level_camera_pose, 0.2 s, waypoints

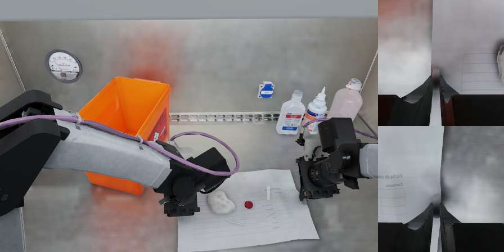R 301 563 405, -8 87 49, 100 4 8, 8. L -23 570 369, -6 84 55, 100 2 8, 8. Camera 593, 0 63 78, 100 0 0
R575641351492587549600504508008 L494643342494584555600502508008

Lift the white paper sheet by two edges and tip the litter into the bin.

R568623357482581556598517506000 L498624347509581558599485507000
